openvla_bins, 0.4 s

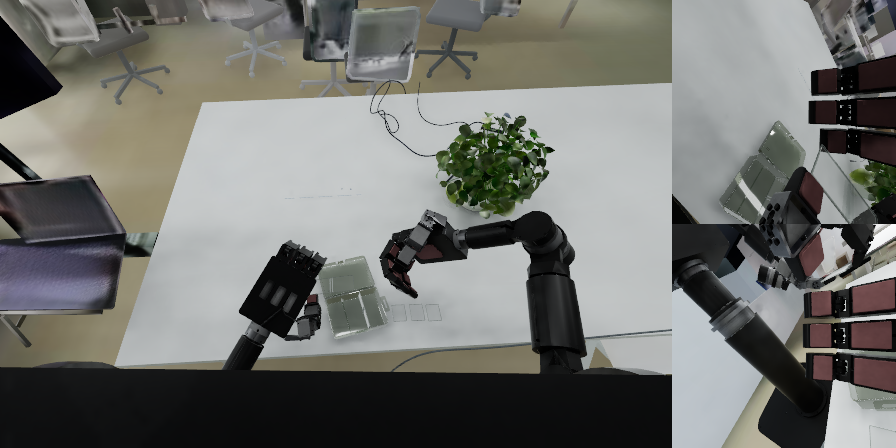R 133 124 750, -99 -3 -12, -11 76 65, 27, tips -21 93 159, -34 117 146, -39 139 124, -37 159 99. L -59 149 780, 90 4 44, 21 84 -50, 33, tips -22 -99 155, -25 -140 155, -39 -150 124, -39 -169 98. Base. Camera 948, -2 -57 -82

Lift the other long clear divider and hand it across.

126 128 128 128 128 128 59 128 128 128 128 128 128 128 128 128 128 128 128 147 125 127 132 143 141 67 128 128 128 128 128 128 128 128 128 128 128 128 128 128 128
